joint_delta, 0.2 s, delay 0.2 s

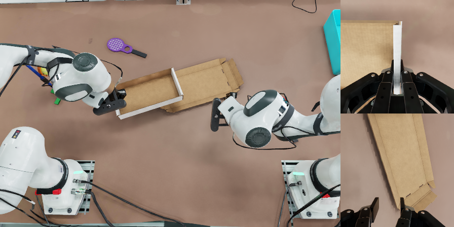R joints 68 -1 -11 -154 -90 151 50, 297 -176 114, 61 8 -79, 79 -5 60, 39. L joints 78 23 -105 -158 43 145 96, 308 309 102, 1 0 -100, -33 95 0, 9. Camera -65 22 1036, 33 4 -94, 1 -100 -4

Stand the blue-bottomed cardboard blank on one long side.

R500531501512371510563501 L543543523511535467555491
